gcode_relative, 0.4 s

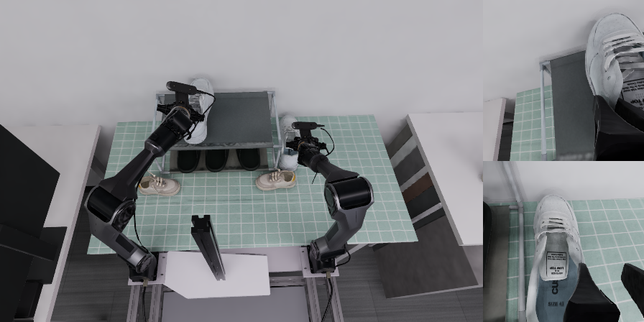R 417 -296 129, 68 -20 -70, -17 -98 12, 42. L 433 152 322, 76 11 -64, -11 -95 -28, 8. Camera -187 -15 1040, 50 -3 -87, -4 -100 1

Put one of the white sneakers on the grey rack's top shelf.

T1 G91 G1 X0.0 Y0.0 Z0.0 A0.0 B0.0 C0.0 S41.5
T2 G91 G1 X1.1 Y-44.9 Z-7.4 A0.3 B0.1 C-1.4 S0.0
